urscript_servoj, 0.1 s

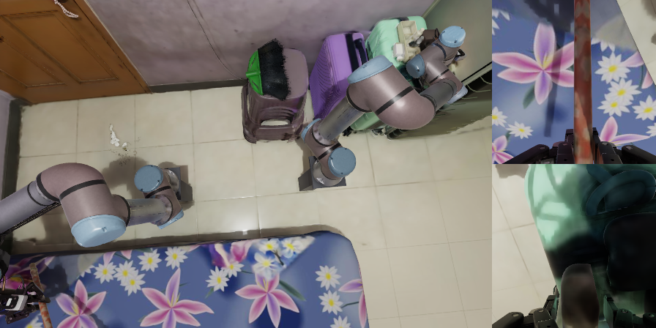R joints 29 -80 109 -135 -104 42, 347 -877 680, -9 -36 -93, 97 -24 0, 55. L joints 203 -80 89 -85 -64 -125, -431 758 773, -33 -39 -86, 82 -57 -5, 21. Camera -199 17 1824, 20 -2 -98, -8 -100 0
servoj([0.5137, -1.3917, 1.8984, -2.3609, -1.8235, 0.7339]) # right
rq_move(94) # right
servoj([3.5500, -1.3894, 1.5560, -1.4826, -1.1115, -2.1865]) # left
rq_move(194) # left

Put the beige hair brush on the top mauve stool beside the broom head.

servoj([0.5141, -1.3892, 1.9003, -2.3610, -1.8219, 0.7342]) # right
servoj([3.5510, -1.3894, 1.5560, -1.4835, -1.1115, -2.1865]) # left
rq_move(255) # left
